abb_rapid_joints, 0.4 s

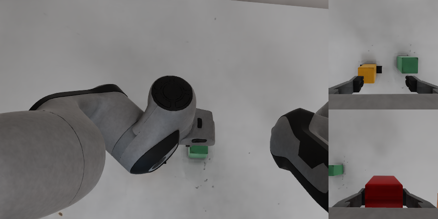R joints -8 -12 -12 -157 -4 145 29, 370 -373 168, 0 0 -100, 0 -100 0, 48. L joints -35 12 -5 -140 2 152 4, 380 -61 104, 0 0 -100, 0 -100 0, 77. Camera 140 -59 898, 38 2 -93, 5 -100 0
T_ROB_R: MoveAbsJ [-7.6,-11.9,-11.8,-157.2,-3.9,145.4,29.1], vmax, fine, tool0;
T_ROB_R: g_MoveTo 47.5;
T_ROB_L: MoveAbsJ [-34.9,11.9,-4.6,-139.5,2.0,151.7,4.1], vmax, fine, tool0;
T_ROB_L: g_MoveTo 76.8;

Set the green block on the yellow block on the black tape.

T_ROB_R: g_MoveTo 3.9;
T_ROB_L: MoveAbsJ [-39.0,19.0,-5.7,-127.5,3.5,146.2,-2.2], vmax, fine, tool0;
T_ROB_L: g_MoveTo 78.0;
